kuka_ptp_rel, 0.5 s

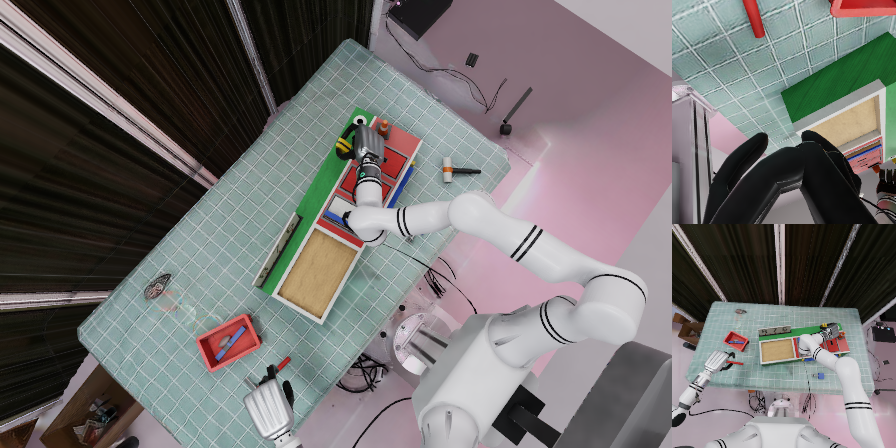R joints 82 -102 28 -46 41 82 -21, 579 -256 131, 82 28 -50, 30 -95 -4, 22, tips -22 92 120, -43 110 149, -31 77 82, -45 76 74, -65 69 67. L joints -5 -60 -17 -111 95 52 17, 322 277 164, 7 -60 -80, 92 -27 29, 28, tips 19 95 117, 46 117 143, 39 79 96, 49 70 65, 58 73 48. Camera 351 26 1123, 10 -11 -99, -77 -63 -1

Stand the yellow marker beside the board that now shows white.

R: PTP_REL {A1 2.13, A2 0.56, A3 -0.35, A4 -10.45, A5 -3.19, A6 2.56, A7 2.87}
R: GRIP(0.0)
L: GRIP(34.4)
